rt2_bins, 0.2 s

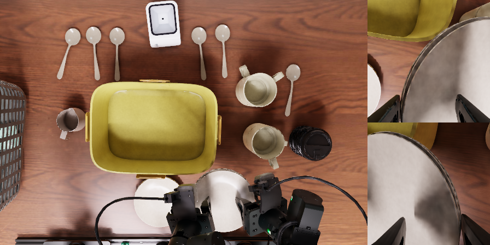R 216 -218 215, 22 40 -89, 19 -91 -36, 47. L 204 -103 205, 37 -30 -88, 13 -92 37, 46. Camera 458 -52 1018, -7 -1 -100, 1 -100 1

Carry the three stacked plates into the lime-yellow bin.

0 154 152 130 129 129 127 126 153 153 122 132 130 126 126
